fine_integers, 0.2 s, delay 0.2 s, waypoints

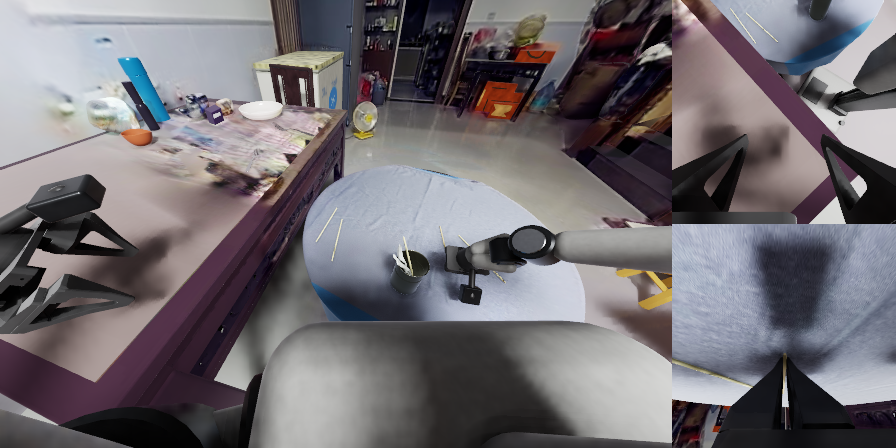R 393 -289 16, 39 -7 -92, 19 98 0, 4. L 210 360 285, 27 -42 -86, -85 -53 0, 89. Base. Camera 63 62 531, 70 0 -71, 0 -100 0
39321,-28935,1622,2624,27276,-479,360,21037,36040,28532,24626,-13585,6622,8932,0,0,0

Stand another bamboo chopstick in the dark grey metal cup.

39072,-28907,3896,2627,27235,-432,0,21116,36109,28518,24624,-13640,6640,8923,0,0,-3
